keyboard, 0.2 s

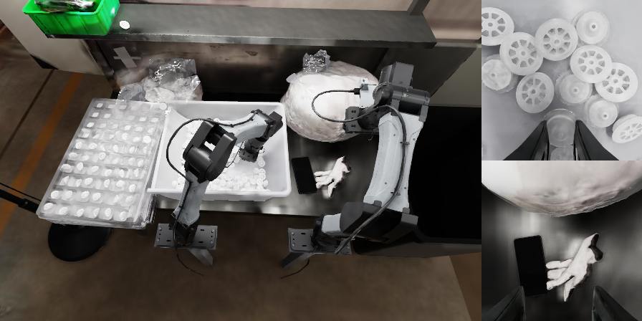R 333 595 442, 1 90 44, 100 1 -4, 46. L 18 862 490, -27 95 11, 29 -3 96, 20. Camera 901, 0 88 48, 100 0 0

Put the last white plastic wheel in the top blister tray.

R> x1 L> a20 r17 w7 i1 e5 x4
